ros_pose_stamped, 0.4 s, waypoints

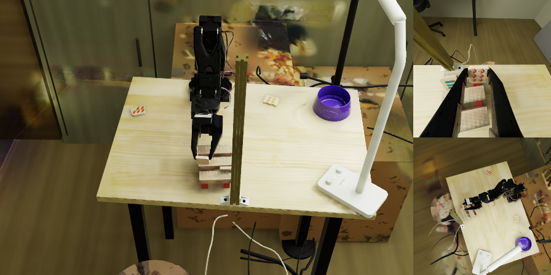R 271 -10 89, 97 -2 -23, -2 -100 -4, 23. Camera 1051 28 991, -67 -2 -74, -3 100 -1
pose: {position: {x: 0.2715, y: -0.0096, z: 0.0893}, orientation: {x: -0.782, y: 0.021, z: -0.622, w: 0.007}}
gripper: {position: 0.0232}

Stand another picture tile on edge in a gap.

pose: {position: {x: 0.2707, y: -0.0014, z: 0.0820}, orientation: {x: -0.759, y: 0.000, z: -0.652, w: 0.006}}
gripper: {position: 0.0180}
